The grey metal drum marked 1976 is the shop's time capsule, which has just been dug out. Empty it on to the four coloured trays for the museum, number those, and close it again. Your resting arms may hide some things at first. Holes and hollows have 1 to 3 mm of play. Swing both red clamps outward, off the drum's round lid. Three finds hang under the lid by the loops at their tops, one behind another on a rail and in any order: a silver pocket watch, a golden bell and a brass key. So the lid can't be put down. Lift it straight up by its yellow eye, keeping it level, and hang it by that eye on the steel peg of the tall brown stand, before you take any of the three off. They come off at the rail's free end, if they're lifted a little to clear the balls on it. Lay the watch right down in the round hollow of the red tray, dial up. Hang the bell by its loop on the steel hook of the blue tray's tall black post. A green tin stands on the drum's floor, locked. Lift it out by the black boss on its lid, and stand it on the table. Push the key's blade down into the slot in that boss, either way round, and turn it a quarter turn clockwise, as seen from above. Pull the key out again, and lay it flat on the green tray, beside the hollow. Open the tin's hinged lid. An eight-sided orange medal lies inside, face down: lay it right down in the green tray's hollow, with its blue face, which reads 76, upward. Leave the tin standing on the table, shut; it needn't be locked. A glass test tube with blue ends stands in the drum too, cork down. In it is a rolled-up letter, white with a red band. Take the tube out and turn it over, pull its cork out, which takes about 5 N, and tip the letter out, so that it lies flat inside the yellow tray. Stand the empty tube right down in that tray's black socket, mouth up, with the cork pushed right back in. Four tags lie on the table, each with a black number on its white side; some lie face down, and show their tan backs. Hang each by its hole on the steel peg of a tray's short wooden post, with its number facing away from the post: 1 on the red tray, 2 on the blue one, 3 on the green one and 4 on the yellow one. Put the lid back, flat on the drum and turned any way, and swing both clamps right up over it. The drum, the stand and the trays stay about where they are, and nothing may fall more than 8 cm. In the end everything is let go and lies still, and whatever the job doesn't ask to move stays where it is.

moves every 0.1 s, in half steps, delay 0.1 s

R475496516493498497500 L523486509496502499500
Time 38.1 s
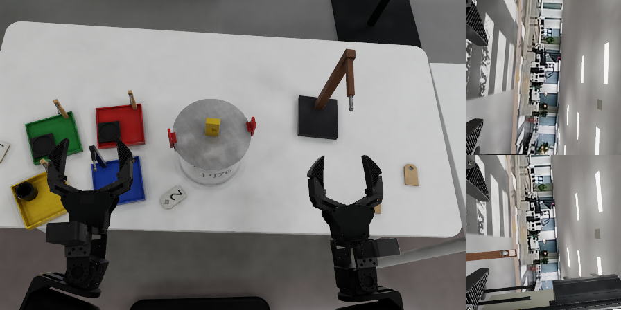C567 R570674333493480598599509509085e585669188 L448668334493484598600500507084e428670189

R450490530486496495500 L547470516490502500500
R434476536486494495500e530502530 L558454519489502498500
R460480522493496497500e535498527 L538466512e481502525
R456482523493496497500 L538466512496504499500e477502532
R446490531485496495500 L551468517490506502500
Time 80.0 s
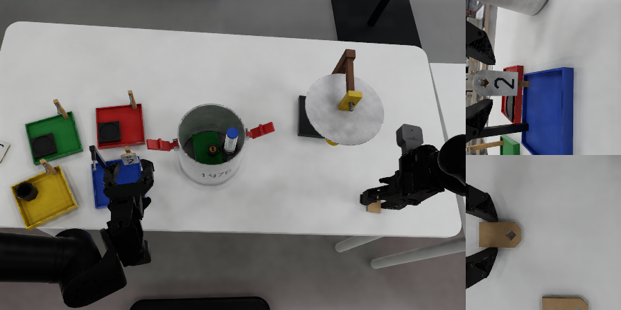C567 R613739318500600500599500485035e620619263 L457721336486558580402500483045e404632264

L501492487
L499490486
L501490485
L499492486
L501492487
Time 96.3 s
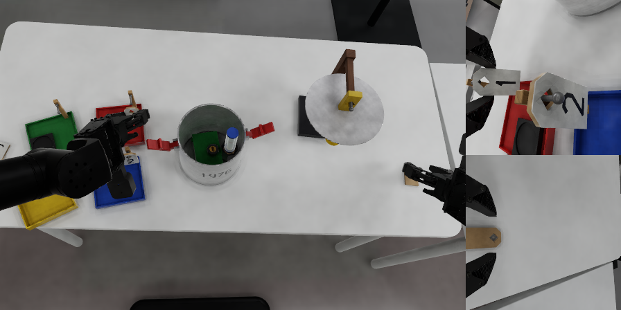C567 R641726342507578562599500488051e635618238 L455721368509572569402520491035e406621271

R505522497
R503520495498502500500
R503520495
R501520498
R501520498498502500500
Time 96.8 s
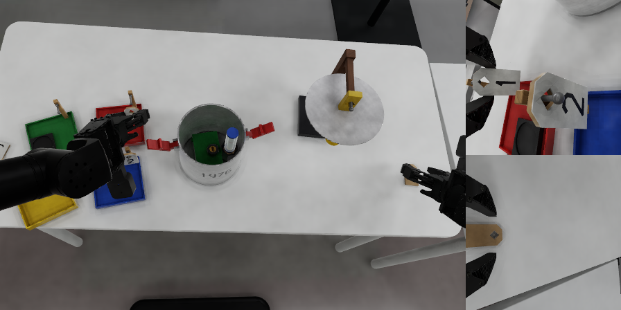C567 R642730343508579561599501487051e633620239 L455721368509572569402520491035e406621271

R503514497
R501508496
R501506496
R499504496
R499504496
R499504496
R499504496
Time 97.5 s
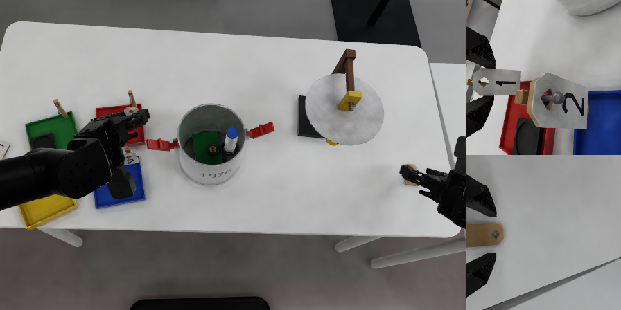C567 R642732342508579561599501486051e633621240 L455721368509572569402520491035e406621271

hold
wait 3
L499500506502502500490
L499500513506504499490
L495500514506504501490
L496502511
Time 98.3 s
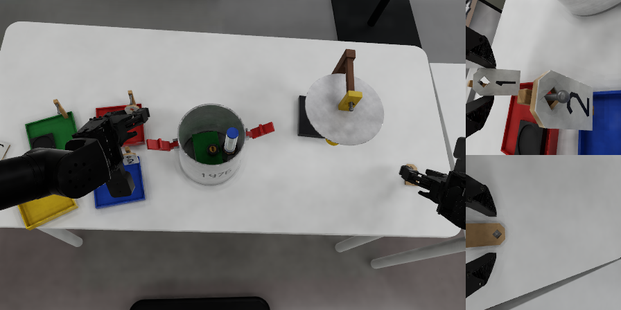C567 R642732342508579561599501486051e633622240 L455720370511570570403522494035e406621271

L497500513502502501490
L496500511
L494502512
L497502515
L499502513
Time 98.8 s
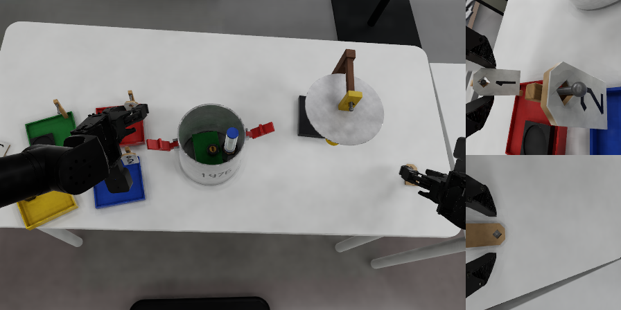C567 R642732342508579561599501486051e633622240 L455720373512569571402521495035e407622272

L497500513
L497500513
L497498513
L500498508
L501500504
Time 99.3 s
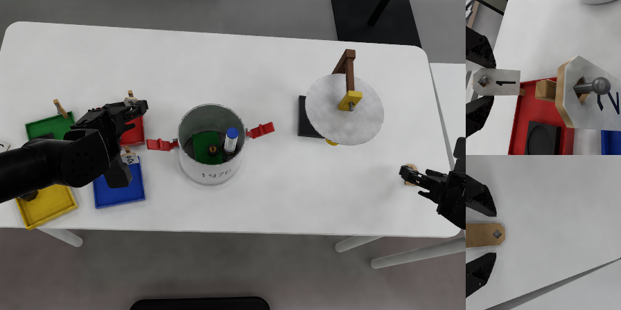C567 R642732342508579561599501486051e633622240 L454721375511570571402521495035e409622273

hold
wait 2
R501516506501494498500 L499500506500504500490
R500532510501488498500 L498502509500508500490
R503534503498492500500 L496500507
R508526498 L497500503
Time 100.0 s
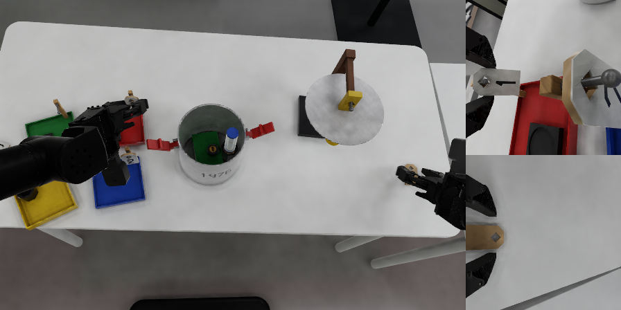C567 R641736343505579562600501491051e631624242 L454721377514570570402522498035e409622273

R506512501500502498460 L500500500500500500514
R502506500500500498460 L498500500500500500511
R502500501500500500460 L498498500500500500509
R502500500500500500466 L498498499500500500505
R502500500500500500466 L495488487
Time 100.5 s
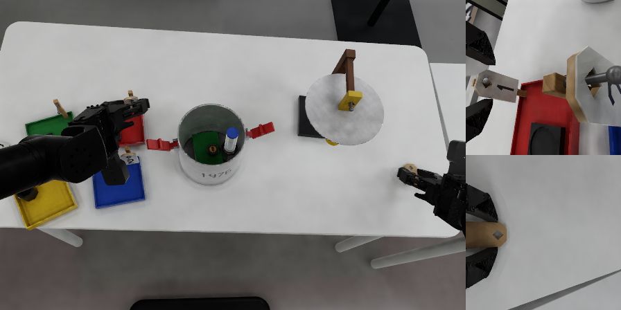C567 R642738343505579561600500491035e630626243 L454721377514569571402522498044e409622273

R502500500500500500466 L495478477
L497476478
L501484487
L500488490
L497486488
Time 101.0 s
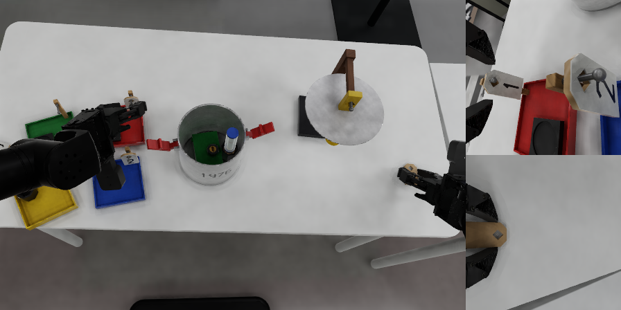C567 R642739343505579561600500491035e630626243 L453717373514570570402522499045e404619271

L497486488
L500488490
L500488490
L498488490
L498490490
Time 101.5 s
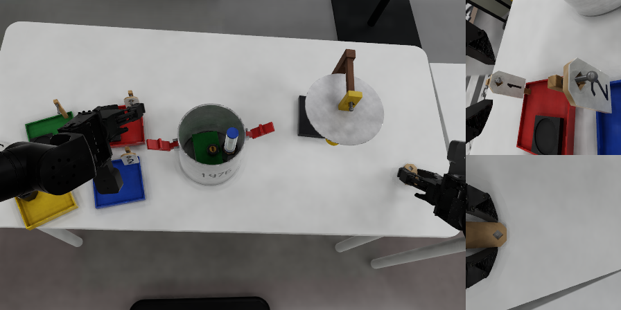C567 R642739343505579561600500491035e630626243 L453714370514570570402522499045e402617269

L499494496
hold
hold
hold
R500460500 L523462484502508489500
R500420500 L546426469503516479500
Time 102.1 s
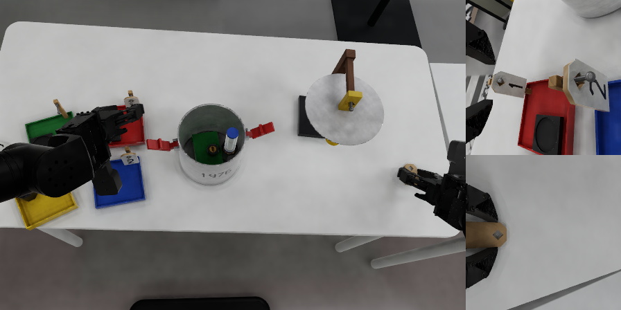C567 R642738343505579561600500491035e631625243 L453712368516569570403523500045e400616267

R476422504504496509490 L550420468503518477500
R446452498505490519490 L549432472501516479500
R437472486501486522490 L543440474500514482500
R466480494501492512490 L527462485502508489500
R468478495503494512490 L530468481502508489500
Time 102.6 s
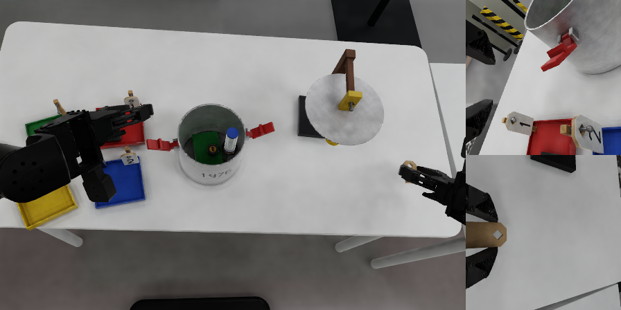C567 R634725340492578562599511498035e635617236 L464696361536564567409539512045e392610260

R451472491503490520490 L546466467502512483500
R446468488503488522490 L553460461501514479500
R443468486503486520490 L554472457501516479506
R443468486503486520490 L555482454502516481506
R444468488503488522490 L557490452500514482505
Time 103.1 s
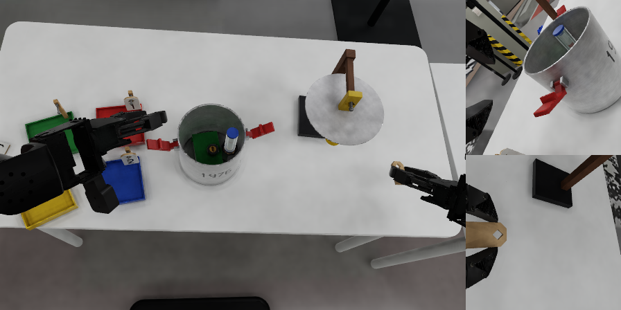C567 R622719337473574561596528508035e637614233 L475689352554556563418552523048e389610256

R468478493501494514490 L536494469499508488500e495518489
R468480493501492512490 L534492469499508488500e495518487
R452472489502488518490 L544488461500512484500
R444468488503488522490 L556490450502514481500
R468480495503494512490 L532494470501508487500
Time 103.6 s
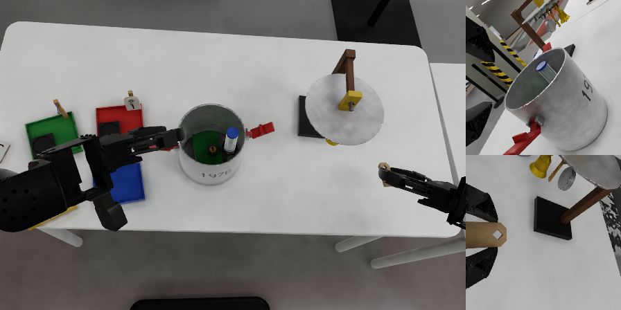C567 R610713334455568558588543518035e637612231 L487686342567548557429563531051e387613254

R468480493503494512490 L534496468499508488500
R454474486502490518490 L546492460500512484500
R445472484501486522490 L558492450500516482500
R469484491501492512490 L534496468500508490500
R469484491501494512490 L534496468499508488500
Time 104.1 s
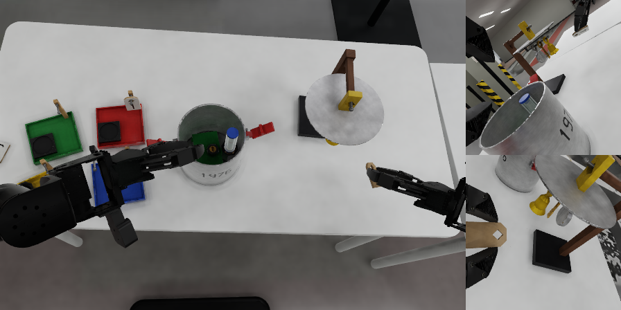C567 R599707331441559555579555526035e638612230 L498684333578538550441571538051e388616254

R452476487500490518490 L546492459500512484500
R445472484501488522490 L556494448500516482500
R465484490501492514490 L534498468499510488500
R465486490501492512490 L534498469499508488500
R450476487502488518490 L546492460502512483500
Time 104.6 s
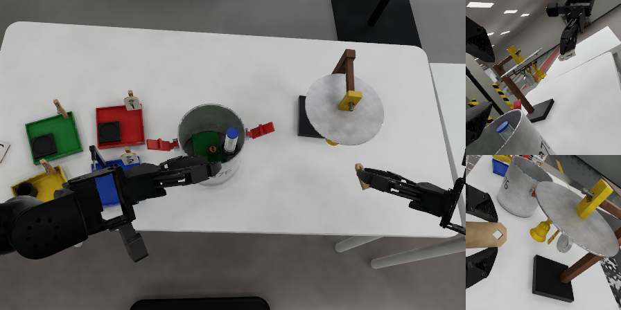C567 R590701328429549551568565533035e637612231 L508682324586527542455578544051e390620255

R441472483501486522490 L558494450502516481500
R465484490501492512490 L532500472500508490500
R467486489501494512490 L533500474500508490500e513528501
R451476485502490518490 L550494466500512484500e522536507
R441474483501486522490 L562494459499514480500
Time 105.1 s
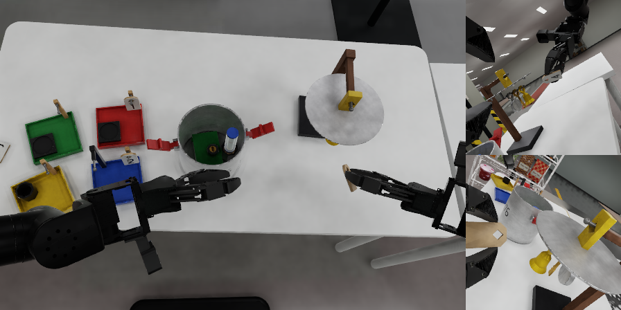C567 R579695325418537545555574539035e637614232 L519680314593514533470582549051e394626258

R463484490501492514490 L536496477499508488500
R467486491501492512490 L534498480499508488500
R454476486500488518490 L551496474502512483500
R443472485501488522490 L564498465502516481500
R467484491501494512490e496518501 L537500481500508490500
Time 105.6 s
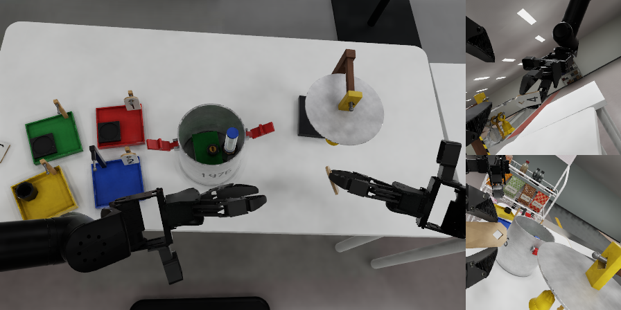C567 R567689321409522536537581545035e636617235 L533678306598500522489585551051e401633261

R462484488501492514490e495522503 L510502498
R445470484501488522490 L499500504
R445472484501486520490
R447472486503486520490
R445470486503488522490
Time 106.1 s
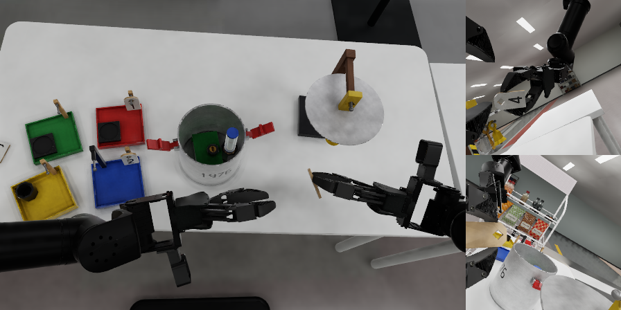C567 R555683317404506527519585549035e634622238 L536679304598497520492585551051e404635263

R448472488503488520490
R470484493501494512490
R476488495500496510490
R473486492500494510490
R472486492500494510490
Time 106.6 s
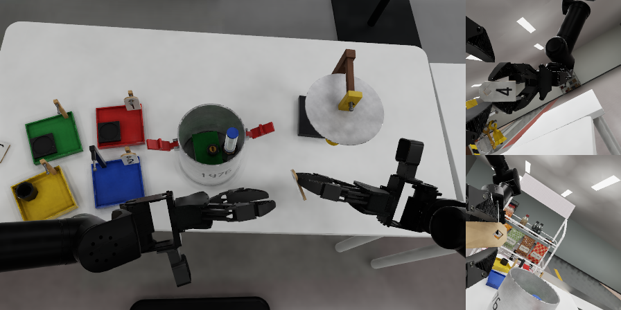C567 R545678315402492520503586551035e631626241 L536679304598497520492585551051e404635263

R478488495500494508490
R483490496502496508490
R485490497501496506490
R485492497501496506490
R485492497501498506490
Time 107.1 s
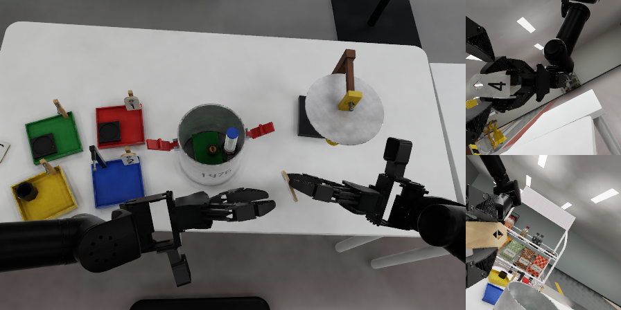C567 R541676313402485515495586551035e629629243 L536679304598497520492585551051e404635263

R485492497501498504490
R489494496
R494494499
R496496501
R498496500
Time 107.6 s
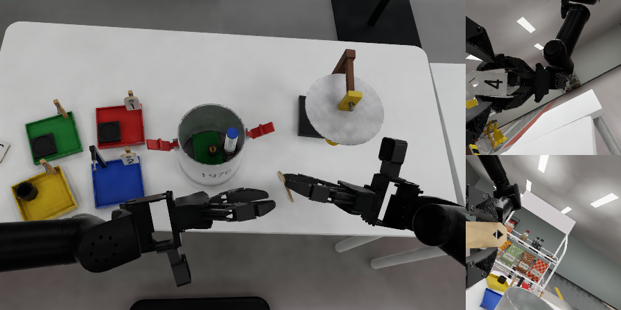C567 R539675312402483514493585552035e629629244 L536679304598497520492585551051e404635263

R498496500
R496496501
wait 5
L511500504
L522500505501498498500
L517498502
L515502501
L517500502500498500500
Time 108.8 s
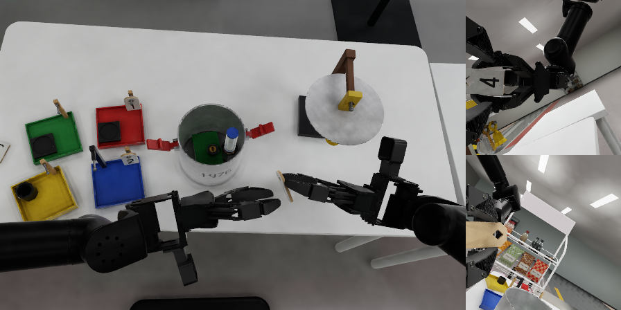C567 R538674313402483514493585552035e629629244 L538679306598496521492585552051e406637264

L519498502
L512498497
L512498499502500500500
L515500503
L516498500501498498500
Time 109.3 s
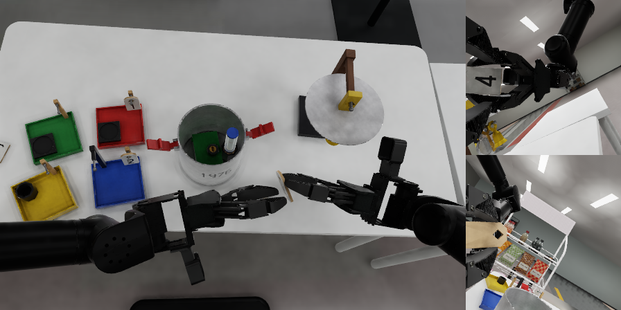C567 R538674313402483514493585552035e629629244 L541679306597496523491585552051e408638264

L513500501
L510502498500500500460
L504498499500500500460
L502496500500500500460
L502498500500500500465
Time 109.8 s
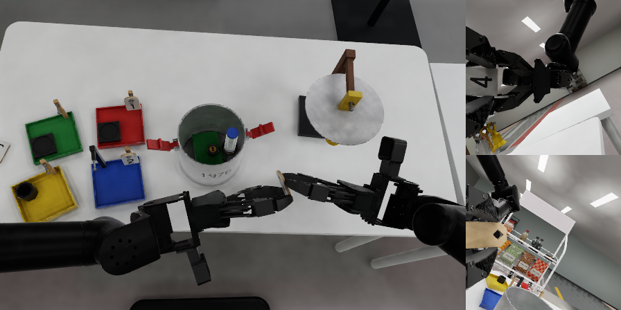C567 R538675313402484514493585552035e629629244 L543679307597495524491585552035e410639265

L501500498500500500465
L502500500500502500465
hold
hold
hold
hold
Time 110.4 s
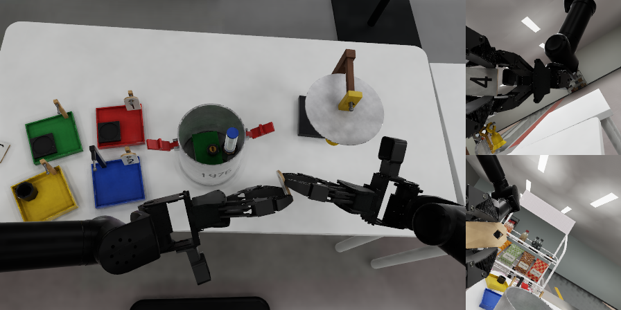C567 R538674313402483514493585552035e629629244 L543679307597495524491585552035e410639265

R502500500500498502518
R502500500500498502518
R500500500500500500515
R504504501500502498508
R529508499
R551512496
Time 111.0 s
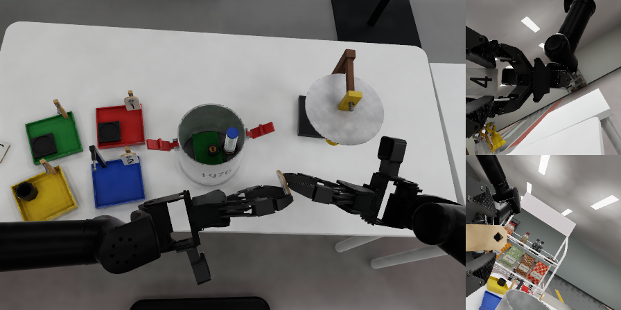C567 R539674312402482513491585552050e629629244 L543679307597496524491585552035e410639265

R556516493 L473510500500490508490
R550516493 L445522503500480516490
R542514494 L440524500499482515490
R530516503502510491500 L444522497497484513490
R519520510504518483500 L438526500498480517490
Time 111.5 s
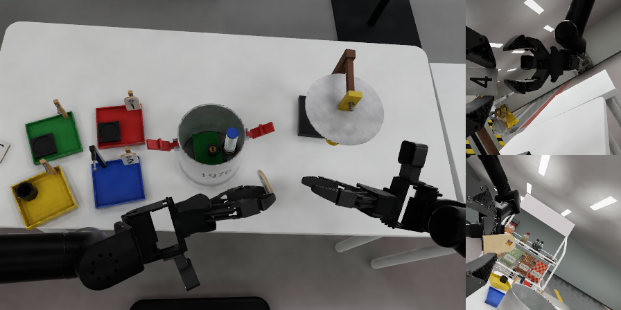C567 R550676312403483515493585553051e630628241 L534683308594505535477583550035e403637260

R512514507505518485500 L444524499499482515490
R512510507505518486500 L444522497497482515490
R512514509507520484500 L436526500498480517490
R512512507505518485500 L444522497499482515490e471498462
R512512507505516485500 L444524497497482515490e474500461
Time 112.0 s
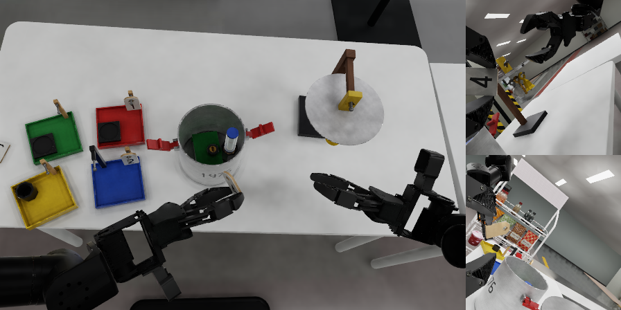C567 R554680315405497531516581556051e634622235 L518689310584519551456578544035e394634252

R512514509507518484500 L437524502497478515490
R512514506505518486500 L441520503499480515490
R511516504505518485500 L444524499499482515490
R512516507504520483500 L436526500498480517490
R512514506505516485500 L442526499497482515490
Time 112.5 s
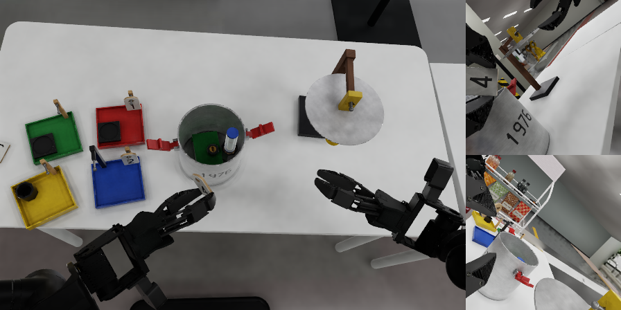C567 R557683319413508548538574556051e637617230 L502695311570531565437570534035e389633245

R512514506505516485495 L444522499499482515490
R514516509507520484495 L436526498498480517490
R510514506505518486500 L442526497497482515490
R510516506505516485500 L442524499499480515490
R514514509506518482500 L436526500498478517490
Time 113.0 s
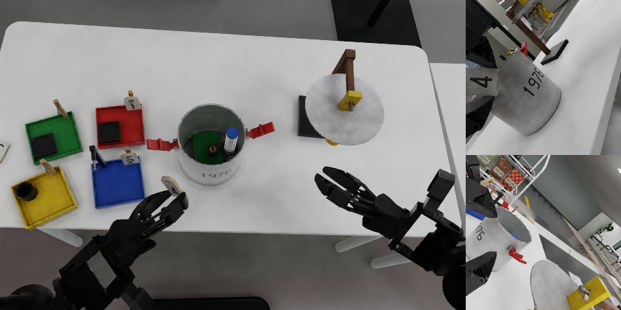C567 R561686322424517562557564552047e638615227 L486701312552540575423560521035e386632240

R512512507505518486500 L442526499497482515490
R512514506505518486500 L443524501499482515490e495508479
R512516507504520483500 L433528501498480517490e497510478
R508514506503516487500 L439526502497480515490
R508512506505516486500 L439522504500480516490
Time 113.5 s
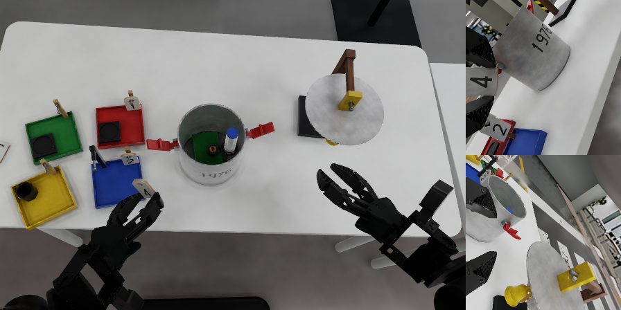C567 R565689326439524576574551543047e638615226 L470708313531548582412547505035e385634236

R512516509506520482500 L437524502500480516490
R507514504505516486500 L443524503499482515490
R508514506505516486500 L443524503500482516490
R512516509507520484500 L435524503500480516490
R508514506505518486500 L441522503499482515490
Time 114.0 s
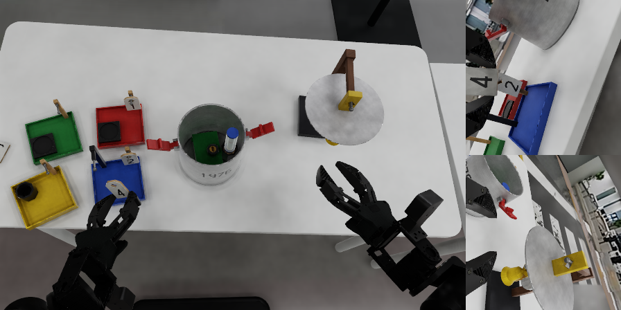C567 R568692329457527586588536532047e637619227 L454714314508551586406533489035e386636236

R510516508505518486500 L441522503500482516490
R513516511507520484500 L437524504500478516490
R512516507505516485500 L441524503499480515490e508520492
R512516507505516485500 L443522503500482516490e508520490
R515518511504520483500 L433524501500480518490
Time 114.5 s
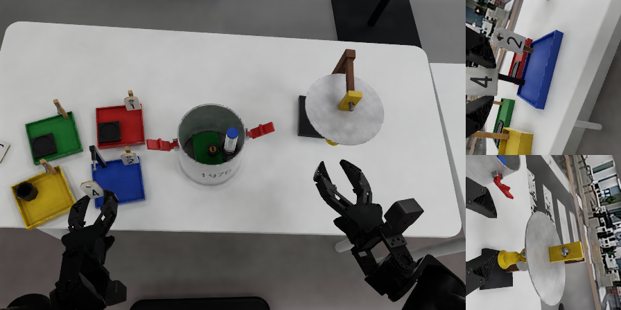C567 R571695332477526594596522518047e634626230 L439720315485551585406519472035e388640236

R511516510505518485500 L443522503500482516490
R511514510505516486500e484536502 L443522503499482515490
R512516509505516486500e484538500 L446520504501482514490
R512514507505516486500 L447520502501484514490
R508510506504512489500 L464514502500488510490
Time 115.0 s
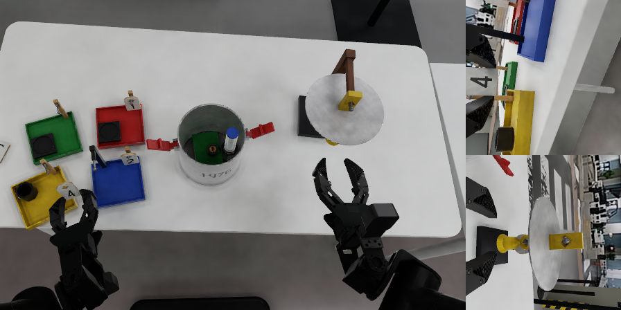C567 R575698334496523597600508502047e631634232 L424725316464548580410506456035e391644236

R506508515501506494500 L473508508499492506490
R507506523501504496500 L480504513
R506502525503504495500 L481502515500498502490
R505502519501504498500 L483500514
R504500518501504498500 L486500511500498502490
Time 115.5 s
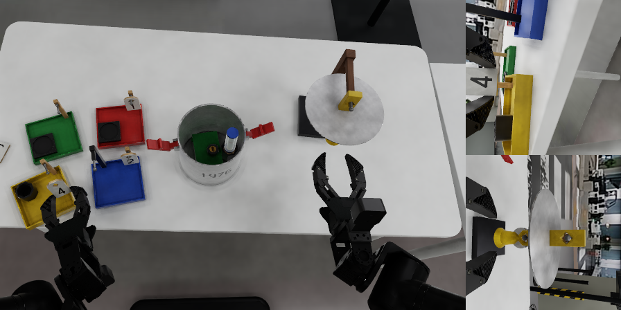C567 R576699338502522598600502497047e628638234 L418727318458547578412502452035e393645237

R506500517 L488500511
R504502518501504498500 L488502511500498502490
R504502518 L490500511
R503502512 L494500508500498502490
R503500505 L497500503
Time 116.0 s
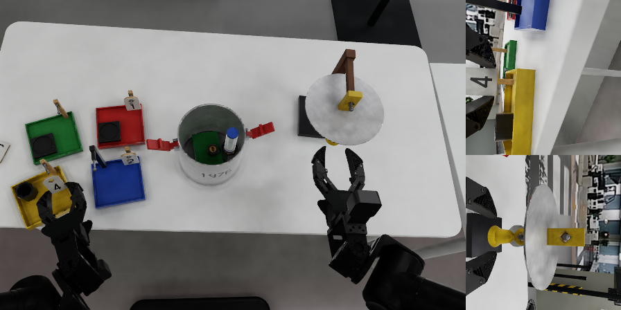C567 R576700342505521598600501494047e627639236 L415728321456546577413501450035e393645238

L499500502
hold
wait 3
L497498505505500503490
L494496510510500506490
L493500506507500504490
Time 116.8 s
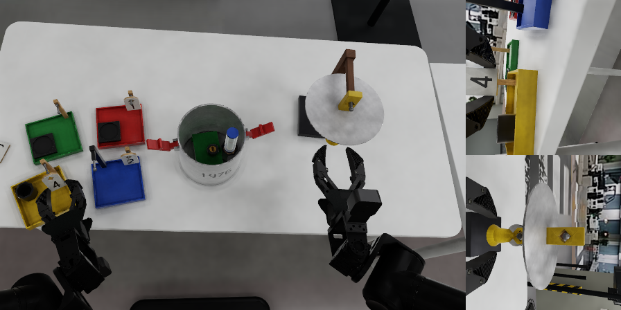C567 R577700342505521598600501494047e627639236 L414727322455543578413500450035e394646238

L493502506
L494500510
L496500509
L494498510
L494500512
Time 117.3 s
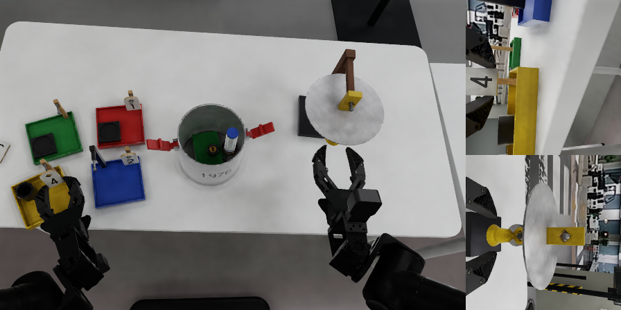C567 R577700343505521598600501494047e627639236 L413727324454541579413500450035e395647239

L494498510
L494498510
L494500512
L494498510
L497498505
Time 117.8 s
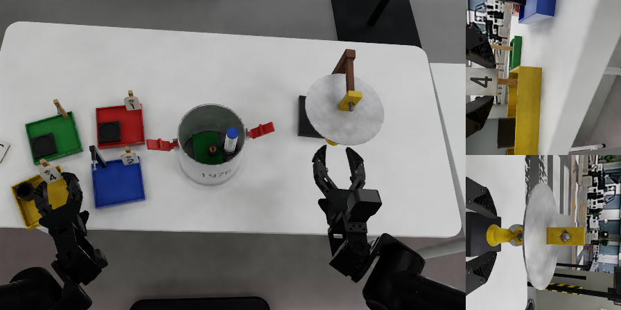C567 R577700343505521598600501494047e626639236 L411727327454541579413500450035e395646239

hold
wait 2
R504502516 L497504503
R505506530 L496508507500498500490
R506504536 L497506505
R506504536
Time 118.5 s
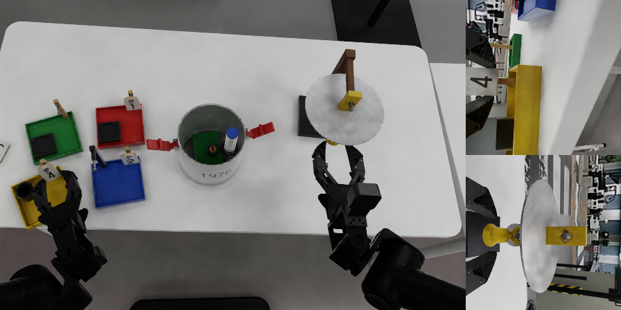C567 R577701346505521598600501494047e626640237 L410728328454541579414500450035e395647240

R505500521501502498460 L500502498500500500514
R504498507501502498460 L501502498502500500511
R500500500500500500461 L501500498502500500509
R502500500500500500476 L501500498
R502500500500500500476 L512490481
